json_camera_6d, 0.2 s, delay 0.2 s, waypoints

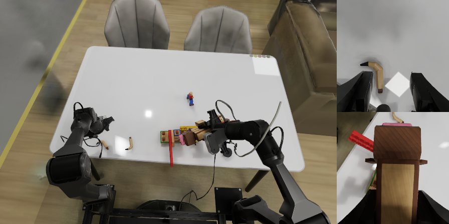R 133 75 756, -54 12 83, -34 -94 -8, 31. L -317 94 959, -4 36 93, 83 -51 23, 39. Camera 960, 0 -51 -86
{"right": {"position": [0.133, 0.075, 0.756], "rotation": [-0.770, 0.323, -0.550, -0.336, -0.938, -0.080], "gripper": 0.031}, "left": {"position": [-0.317, 0.094, 0.959], "rotation": [-0.555, -0.783, 0.281, 0.831, -0.506, 0.233], "gripper": 0.039}}

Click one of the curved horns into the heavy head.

{"right": {"position": [0.133, 0.076, 0.756], "rotation": [-0.772, 0.320, -0.549, -0.329, -0.940, -0.086], "gripper": 0.000}, "left": {"position": [-0.318, 0.129, 0.962], "rotation": [-0.586, -0.701, 0.407, 0.810, -0.503, 0.301], "gripper": 0.039}}
